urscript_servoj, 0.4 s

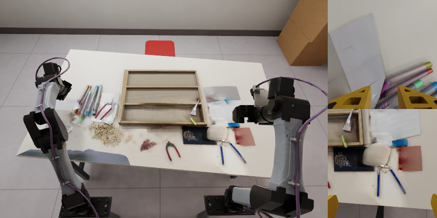R joints -13 78 97 -84 -7 -10, 273 -355 303, 45 2 -89, -2 -100 -3, 93. L joints 18 132 119 -47 -6 -45, 534 503 120, 44 26 -86, 84 -46 29, 23. Camera -109 -2 932, 55 -3 -83, -1 -100 2
servoj([-0.2356, 1.3553, 1.6902, -1.4596, -0.1208, -0.1769]) # right
rq_move(0) # right
servoj([0.3171, 2.2972, 2.0789, -0.8220, -0.1081, -0.7926]) # left
rq_move(193) # left

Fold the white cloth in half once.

servoj([0.3271, 2.4306, 2.2573, -0.8839, -0.1487, -0.8961]) # left
rq_move(195) # left
